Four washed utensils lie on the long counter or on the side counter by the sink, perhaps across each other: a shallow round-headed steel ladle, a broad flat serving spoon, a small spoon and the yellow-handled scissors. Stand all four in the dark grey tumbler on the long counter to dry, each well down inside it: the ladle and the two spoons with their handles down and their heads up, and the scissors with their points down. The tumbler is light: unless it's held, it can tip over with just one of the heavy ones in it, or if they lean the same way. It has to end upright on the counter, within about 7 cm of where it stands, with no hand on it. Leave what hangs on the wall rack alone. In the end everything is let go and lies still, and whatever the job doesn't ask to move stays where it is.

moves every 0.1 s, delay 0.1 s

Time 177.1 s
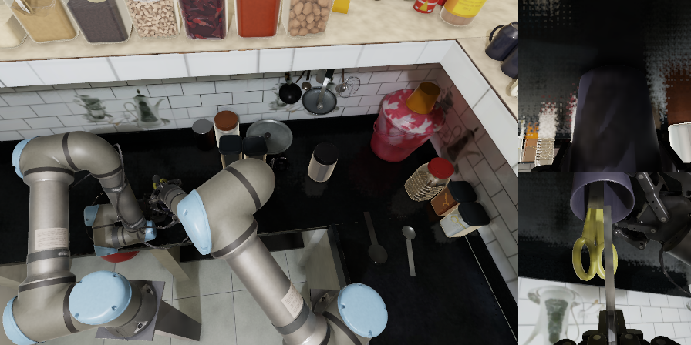C556 R411738395442554561427498432008 L413781396578549540454500589073

R499514500
R499514500499500498492
R499515500498500498492
R498518500497500497492
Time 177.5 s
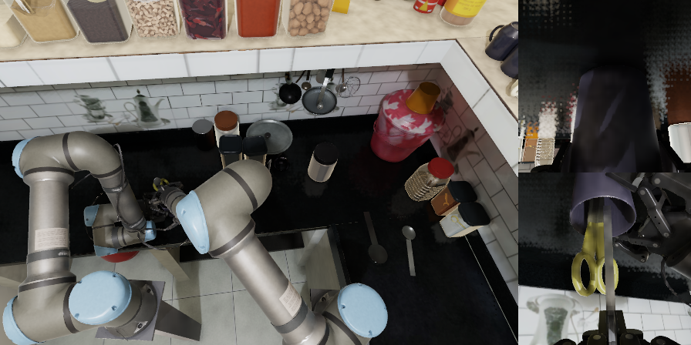C556 R410743395443556560427498432008 L413781396578549540454500589073

R499513500
R499512501498500498492
R499514501498500498492
R498514501498500498492
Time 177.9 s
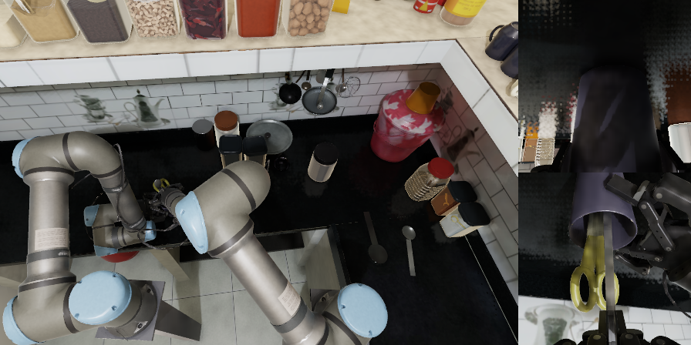C556 R410748395445559559427498432008 L413781396578549540454500589073

R498514502497500498492
R498514502496500497492
R497517503496500496492
R498516503496500496492
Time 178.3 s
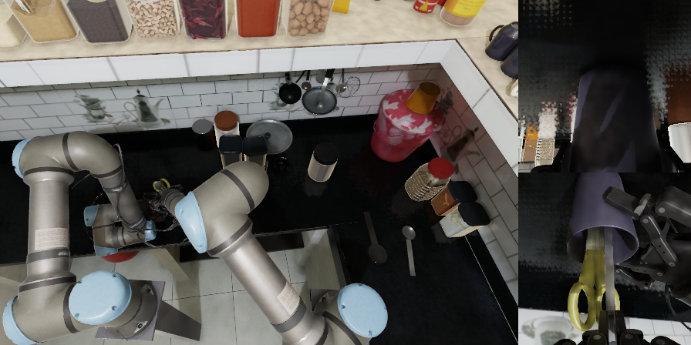C556 R409753396446563556426498432008 L413781396578549540454500589073

R498515503496500497492
R498514502496500497492
R499512502
R500509501
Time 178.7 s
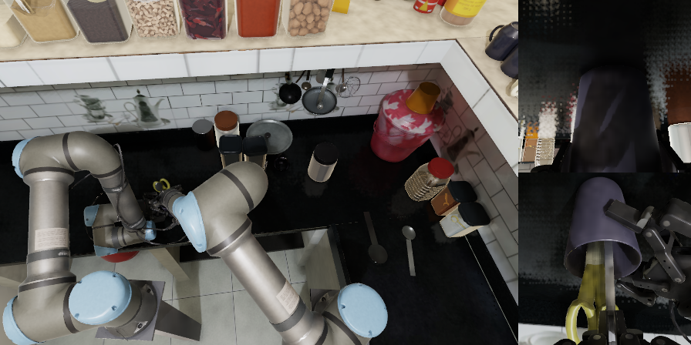C556 R408757397449567553426497432008 L413781396578549540454500589073

R501505500500500500518
R500502501500500500518
R500501501500500500518
R500502501500500500510
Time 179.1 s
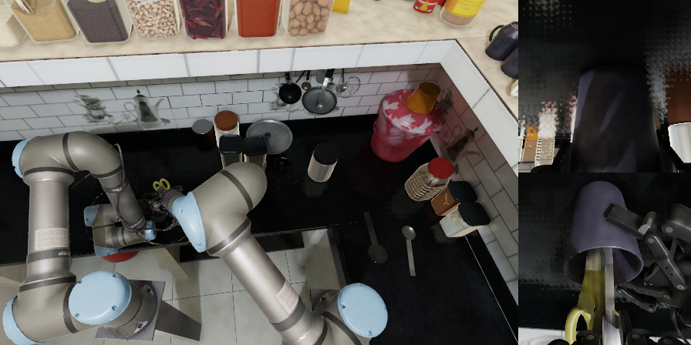C556 R408759397449568553426497432021 L413781396578549540454500589073

hold
hold
hold
hold
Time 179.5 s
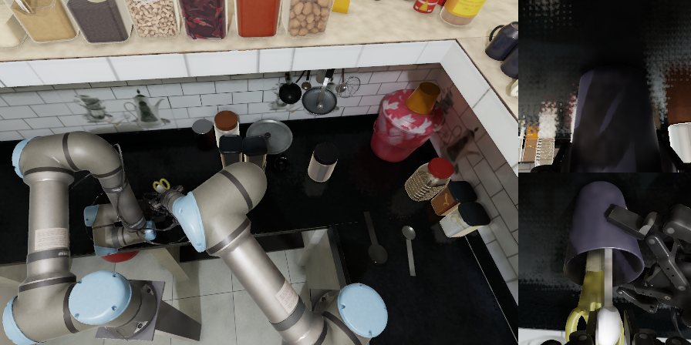C556 R408760397449568553426497432026 L413781396577549540454500589073

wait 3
R506494494
R512488489
R519480481
R521476479
R525473476500500500511
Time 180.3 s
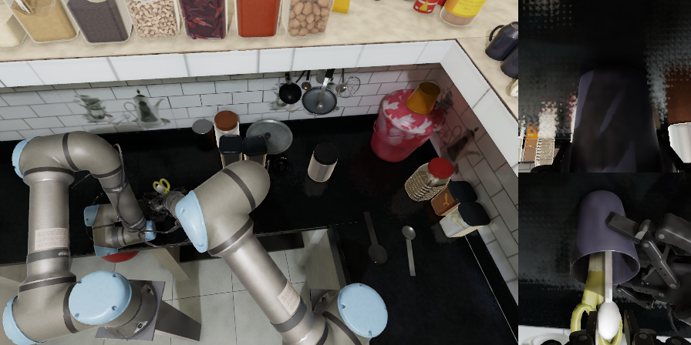C556 R412756393449568553426497432026 L413781396577549540454500589073

R525472475500500500511
R521476479500500500517
R516481484500500500507
R508490492500500500506
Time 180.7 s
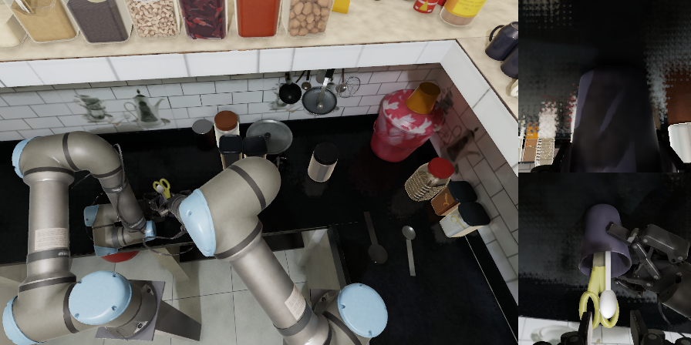C556 R420747384449568553426497432040 L413781396577549540454500589073

R504495496
hold
hold
R509502508500503499500
R536509531499508494500
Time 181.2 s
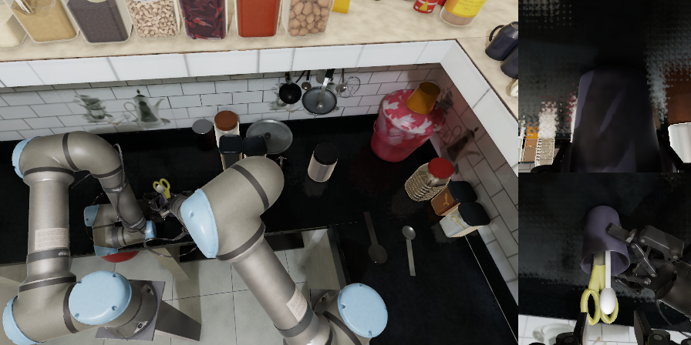C556 R422745383449568553426497433044 L413781396578549540454500589073

R576520561497517488500
R620529582495524481500
R589521557496518487500
R612522554494520484500
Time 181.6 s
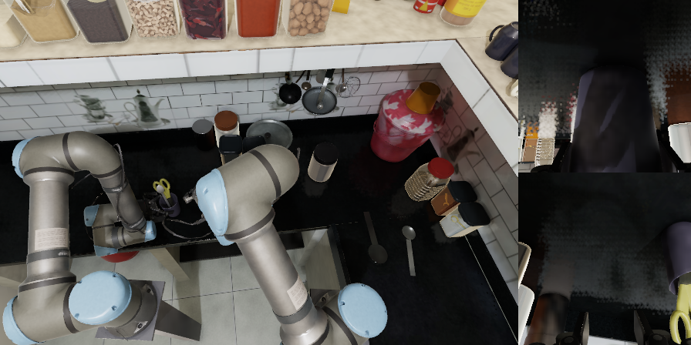C556 R451753403472577558414507449044 L413781396578549540454500589073

R643526551491525480500
R629522544492522482500
R635519527490522482500
R651518510487524481500
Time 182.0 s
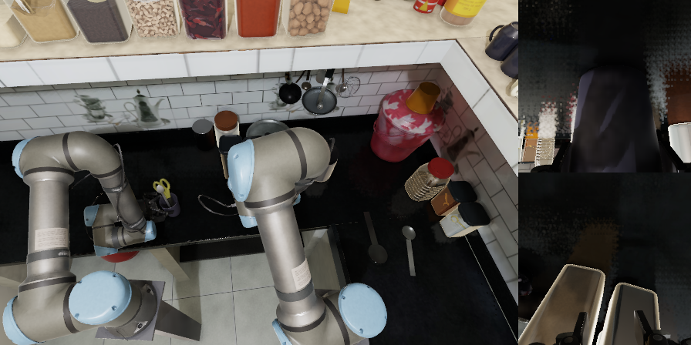C556 R495761417504585553407522471044 L413781396578549540454500589073

R635515508488522484500
R623511490487520486500
R621508477485519486500
R607507479487517487500
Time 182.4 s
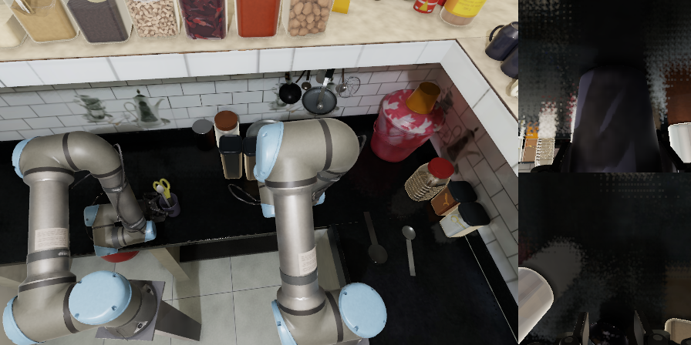C556 R543766416532589533407537492044 L413781396578549540454500589073

R583503474489513490500
R566501474490511493500
R568500472490511493500
R529499487495505497500
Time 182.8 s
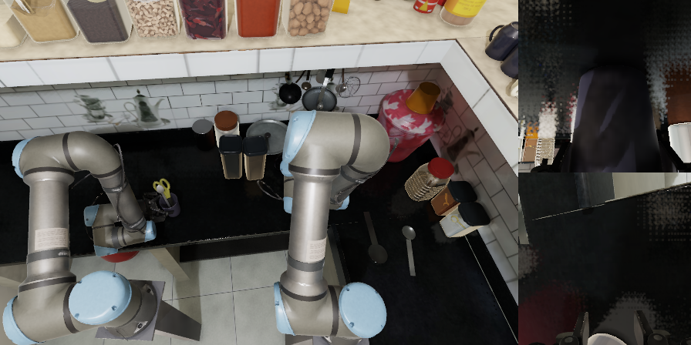C556 R576768405547587511412548502044 L413781396578549540454500589073

R507499496
hold
hold
hold
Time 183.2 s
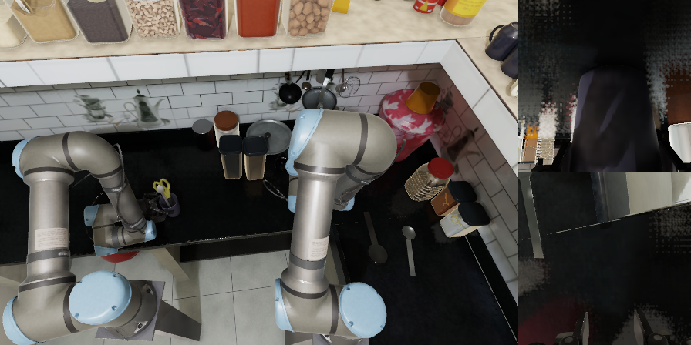C556 R580768402549587507413549502044 L413781396578549540454500589073

hold
R505501501
R520505503496501501500
R543511505491503502500
R565516504486505504500
R584520499484507507500
R598522491482508510500
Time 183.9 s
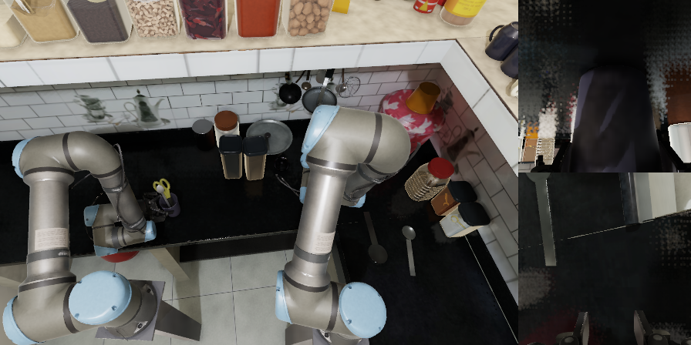C556 R597771403546589496411546501044 L413781396578549540454500589073

R609522481482509513500
R613520470482509515500
R613517458484510517500
R607515449487510518500
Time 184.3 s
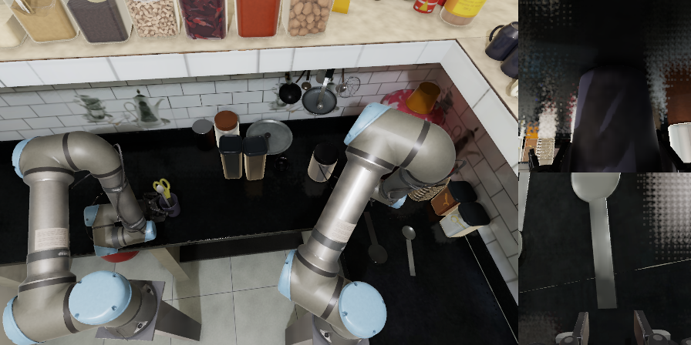C556 R635778394529592472405531503044 L413781396578549540454500589073

R597512443490509519500
R584509442493508518500
R567506446495507516500
R549505456497506512500
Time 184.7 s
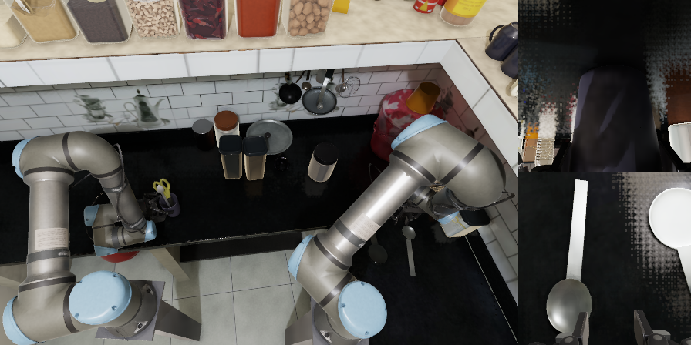C556 R669782373504591459401509511044 L413781396578549540454500589073

R529503471499504508500
R512502486500501504500
R502502496
hold
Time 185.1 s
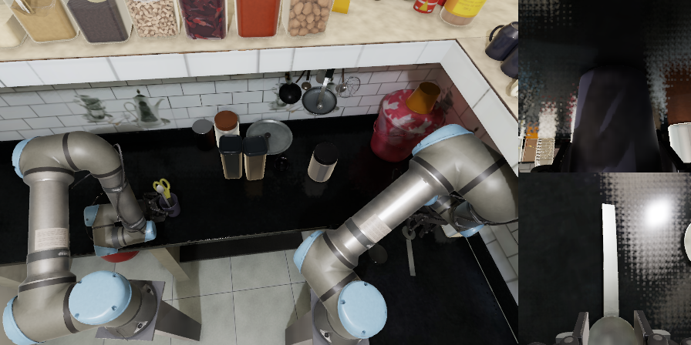C556 R679783363493591458401500515044 L413781396578549540454500589073

hold
hold
R499514494500501500500
R496538482500502500500
R495548475
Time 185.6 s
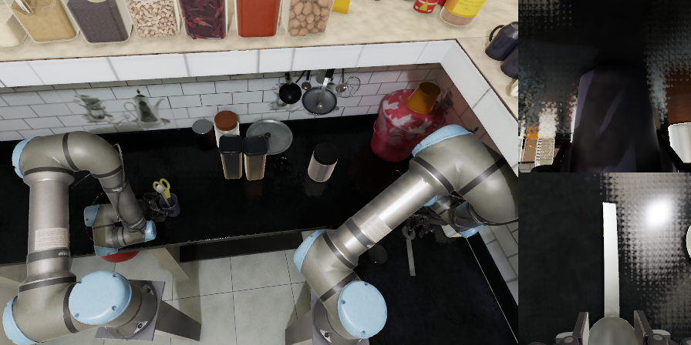C556 R679785363493591459401500516044 L413781396578549540454500589073

R495532482
R498510493
hold
hold
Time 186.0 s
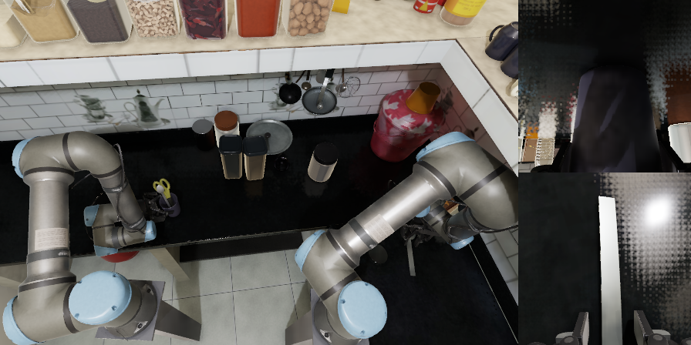C556 R677795357493591459401500517044 L413781396578549540454500589073

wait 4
R500500500500501500491
R500501500500501500491
R500501500500501500492
R500502501
R500502501
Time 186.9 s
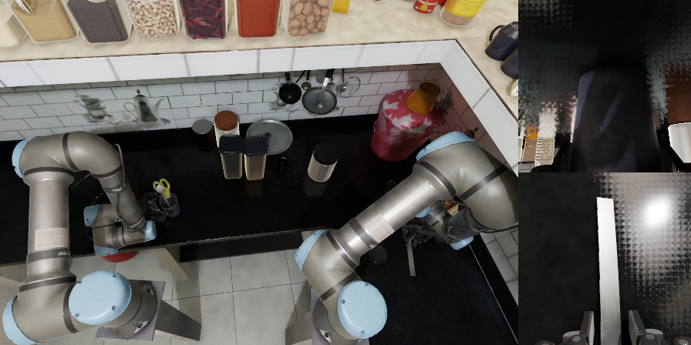C556 R677796357492591459402500518035 L413781396578549540454500589073

R500502501
hold
R500502500
hold
R500502500
R500500500
hold
R499499500
hold
hold
R500500500
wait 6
R500500500500500500465
